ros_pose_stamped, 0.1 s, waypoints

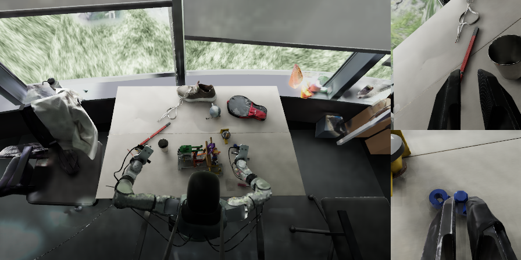R 388 -222 27, 89 -7 -45, -10 -99 -4, 11. L 303 296 156, 89 -15 -43, -36 -80 -48, 15. Camera -92 37 1154, 46 1 -89, 7 -100 2
right_pose: {position: {x: 0.3877, y: -0.2215, z: 0.0266}, orientation: {x: 0.851, y: -0.053, z: 0.522, w: 0.010}}
right_gripper: {position: 0.0110}
left_pose: {position: {x: 0.3032, y: 0.2964, z: 0.1557}, orientation: {x: -0.791, y: 0.297, z: -0.524, w: 0.104}}
left_gripper: {position: 0.0153}

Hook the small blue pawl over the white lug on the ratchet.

right_pose: {position: {x: 0.3874, y: -0.2214, z: 0.0281}, orientation: {x: 0.853, y: -0.055, z: 0.519, w: 0.011}}
right_gripper: {position: 0.0000}
left_pose: {position: {x: 0.3029, y: 0.2972, z: 0.1557}, orientation: {x: -0.791, y: 0.296, z: -0.525, w: 0.107}}
left_gripper: {position: 0.0155}
